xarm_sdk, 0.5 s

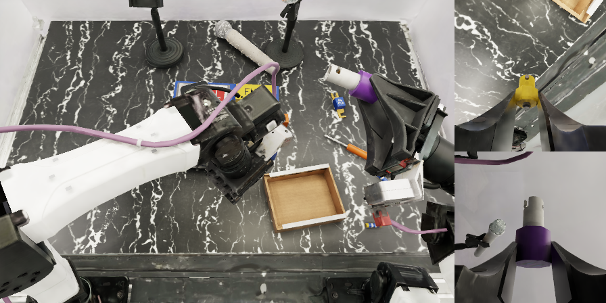R 258 -200 353, 53 83 17, -10 -14 98, 36. L 179 -11 143, 1 -27 -96, -75 -64 17, 22. Camera -2 1 717, 42 0 -91, 0 -100 0
right.set_servo_cartesian([258.5, -200.3, 353.4, 80.0, 0.4, 147.7])
right.set_gripper_position(336)
left.set_servo_cartesian([179.0, -11.3, 142.7, 170.0, -12.2, -47.2])
left.set_gripper_position(203)

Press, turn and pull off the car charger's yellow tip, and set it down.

right.set_servo_cartesian([258.8, -197.9, 340.4, 81.2, -1.4, 149.3])
right.set_gripper_position(0)
left.set_servo_cartesian([173.9, -4.2, 32.7, 179.8, 0.9, -58.8])
left.set_gripper_position(0)
